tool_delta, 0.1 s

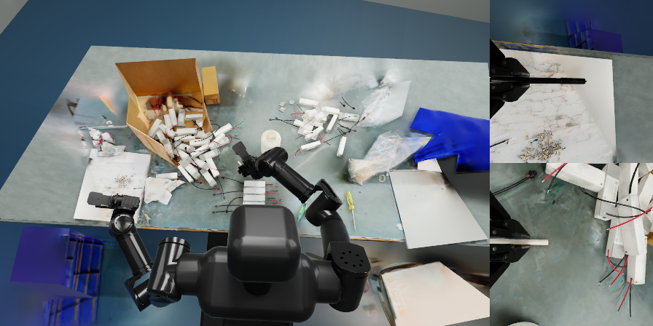R 0 1195 440, -24 91 33, 81 0 59, 7. L -557 1149 224, -50 87 5, 10 0 100, 10. Camera 1213, 1 93 36, 100 -1 0

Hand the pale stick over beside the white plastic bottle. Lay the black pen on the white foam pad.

R500500500500500500493 L500502521502499498490
